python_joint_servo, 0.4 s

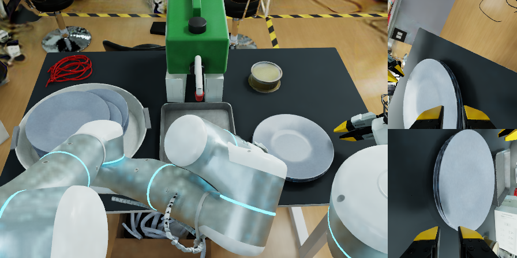R joints -107 92 -52 108 -14 52 -120, 663 -432 68, 26 62 -74, 26 70 67, 24. L joints -8 36 98 129 -27 177 117, 547 -181 78, 25 -62 -74, -46 60 -66, 24. Camera 57 38 845, 63 -2 -78, -2 -100 1
right.servo_j([-1.863, 1.600, -0.908, 1.889, -0.250, 0.909, -2.089])
right.gripper.move(0.024)
left.servo_j([-0.143, 0.621, 1.716, 2.251, -0.465, 3.088, 2.039])
left.gripper.move(0.024)

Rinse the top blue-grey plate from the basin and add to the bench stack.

right.servo_j([-1.806, 1.648, -0.884, 1.883, -0.212, 0.845, -2.139])
left.servo_j([0.035, 0.668, 1.667, 2.314, -0.273, 2.999, 2.013])
